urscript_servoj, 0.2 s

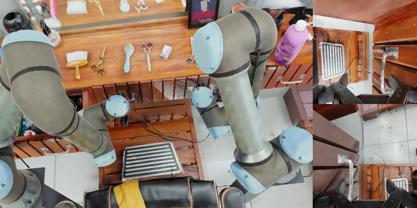R joints 113 -47 146 -210 -109 -68, 349 -272 102, 40 -18 -90, -91 0 -41, 87. L joints 15 -52 131 -177 -67 16, 347 86 103, 41 0 -91, 91 1 41, 88. Camera -260 -21 1334, 45 -3 -89, -11 -99 -2
servoj([1.9693, -0.8118, 2.5551, -3.6566, -1.9043, -1.1865]) # right
rq_move(1) # right
servoj([0.2583, -0.9049, 2.2929, -3.0831, -1.1734, 0.2868]) # left
rq_move(0) # left

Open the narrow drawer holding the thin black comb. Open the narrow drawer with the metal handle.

servoj([1.9415, -0.7202, 2.5248, -3.7223, -1.8922, -1.2129]) # right
servoj([0.2832, -0.8298, 2.2652, -3.1387, -1.1820, 0.3132]) # left
